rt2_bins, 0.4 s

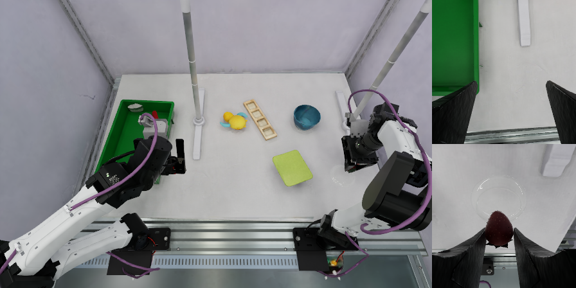R 227 -422 82, 15 -1 -99, 2 -100 1, 33. L 211 190 201, 80 -10 -60, -8 -99 6, 85. Camera -118 20 847, 50 3 -87, 0 -100 -4

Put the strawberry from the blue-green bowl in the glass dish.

0 128 128 123 128 129 129 176 128 128 128 128 128 128 0
